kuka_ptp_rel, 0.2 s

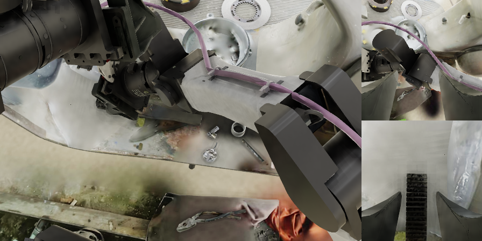R joints 49 128 89 -3 -31 -24, 311 242 41, 4 82 -57, 100 -4 0, 48. L joints -12 55 80 -52 8 -19, 255 141 346, 83 -31 -46, -16 -92 35, 57. Camera -11 20 685, 41 12 -90, 16 -99 -6

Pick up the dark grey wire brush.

R: PTP_REL {A1 0.16, A2 0.15, A3 0.34, A4 -0.95, A5 0.42, A6 0.32}
R: GRIP(47.7)
L: GRIP(56.4)
